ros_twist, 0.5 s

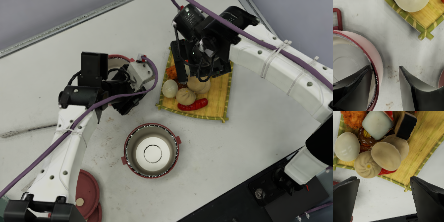R 358 -218 127, 25 -8 -97, -28 -96 0, 76. L 416 -38 58, 7 -64 -76, -100 -9 -1, 39. Camera 158 2 775, 23 -14 -96, -48 -88 1

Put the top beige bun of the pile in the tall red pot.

right_twist: {linear: {x: 0.000, y: 0.000, z: 0.000}, angular: {x: 0.00, y: 0.00, z: 0.00}}
right_gripper: {position: 0.076}
left_twist: {linear: {x: -0.019, y: 0.049, z: 0.105}, angular: {x: 0.03, y: 0.02, z: 0.17}}
left_gripper: {position: 0.040}
